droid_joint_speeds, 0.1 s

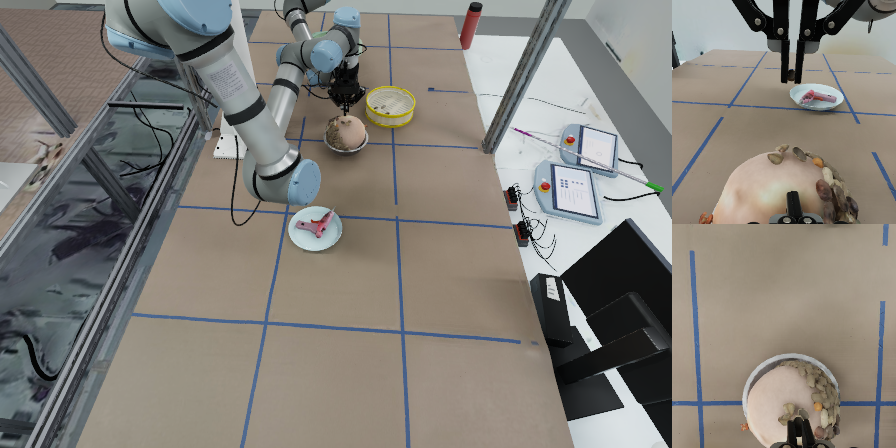R joints 34 -48 114 -112 114 157, 396 -89 233, 1 8 -100, -100 0 -1, 9. L joints -28 -122 -80 -175 -112 -9, 389 -1 146, 6 -86 -51, -100 -7 0, 0. Camera 422 -1139 995, -3 58 -82, 100 6 0

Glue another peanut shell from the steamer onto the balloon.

[-0.01, 0.15, -0.07, -0.08, -0.03, -0.08, 1.00, 0.00, 0.00, 0.00, 0.00, 0.00, 0.00, 1.00]
